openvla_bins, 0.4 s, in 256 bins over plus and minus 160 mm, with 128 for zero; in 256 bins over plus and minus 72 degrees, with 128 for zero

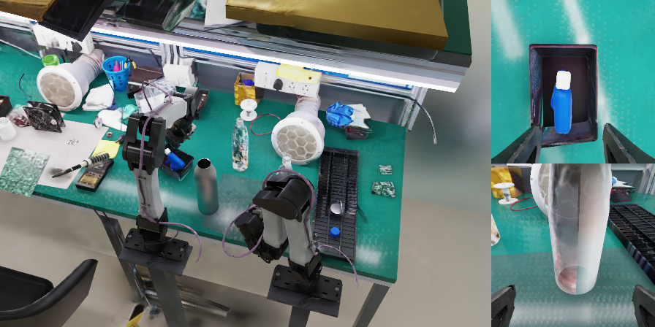R 96 137 1439, 33 -58 74, 94 25 -23, 88. L -244 -76 1538, -31 41 86, 57 -64 51, 46. Camera 1260, 0 -65 -76

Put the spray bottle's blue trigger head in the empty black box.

128 129 128 127 129 128 255 128 128 128 127 128 128 130
